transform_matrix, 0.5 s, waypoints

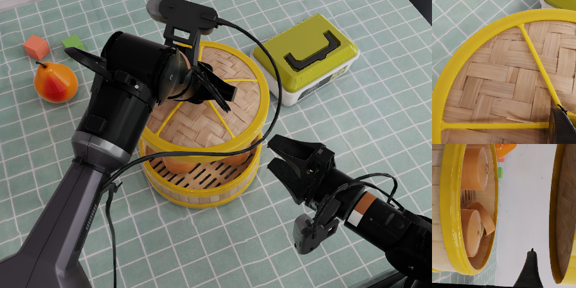R 255 -177 166, 90 42 -11, 9 5 99, 55. L 390 -107 227, 41 -42 -81, -72 -69 0, 13. Camera 0 41 772, 45 -21 -87, -42 -91 0
right matrix: -0.426 0.095 0.900 0.255 0.905 0.047 0.424 -0.177 -0.002 0.994 -0.106 0.166; gripper: 0.055
left matrix: 0.563 -0.720 0.406 0.390 -0.582 -0.694 -0.423 -0.107 0.586 0.002 -0.810 0.227; gripper: 0.013

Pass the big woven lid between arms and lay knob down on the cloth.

right matrix: -0.426 0.034 0.904 0.281 0.905 0.010 0.426 -0.166 0.006 0.999 -0.035 0.177; gripper: 0.047
left gripper: 0.000
